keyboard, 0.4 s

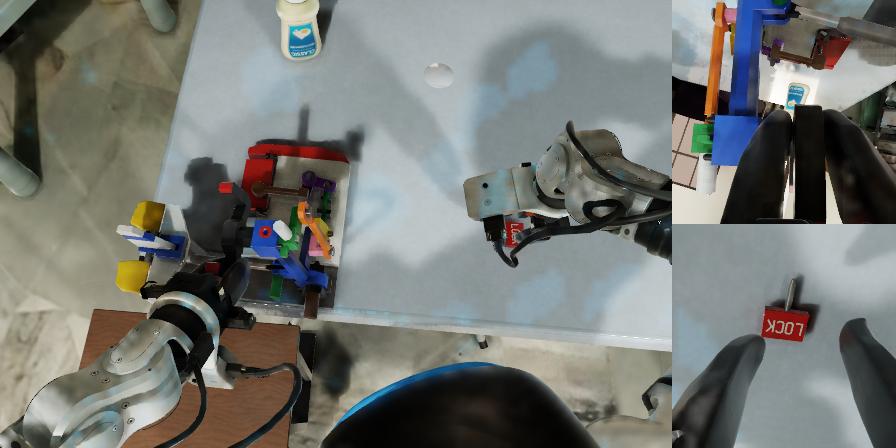R 231 602 234, -1 100 5, -8 -5 100, 50. L -106 513 149, 23 64 73, -97 23 11, 12. Camera 661, 0 94 35, 100 0 0

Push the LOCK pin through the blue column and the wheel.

R> d3 f1 k2 e6 L> x12
